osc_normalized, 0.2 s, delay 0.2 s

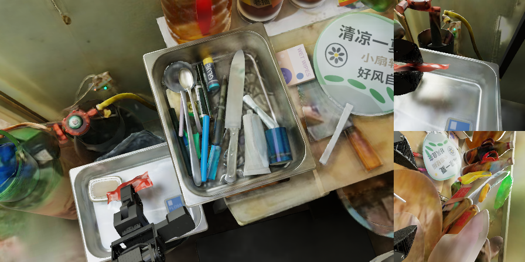R 267 -438 278, 75 32 -58, 39 -92 -2, 92. L 325 412 -176, 70 1 -72, -70 -22 -68, 9. Camera 167 290 757, 27 -8 -96, -24 -97 1

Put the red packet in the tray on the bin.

[0.000, 0.000, 0.000, 0.000, 0.000, 0.000, -1.00, 0.054, -0.050, -0.098, 0.000, 0.000, 0.000, 1.00]
